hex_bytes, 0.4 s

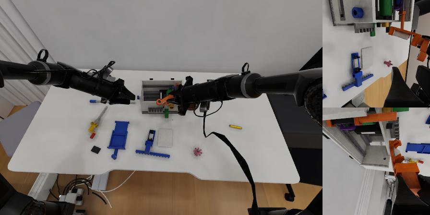R 38 485 357, -67 66 33, -25 21 -94, 20. L -117 472 345, 77 64 6, 64 -77 -3, 28. Camera 684, 0 84 54, 100 0 0

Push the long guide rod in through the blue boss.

79D7DD80B88D89F5D6FFF839666678A1C8EB81BB74
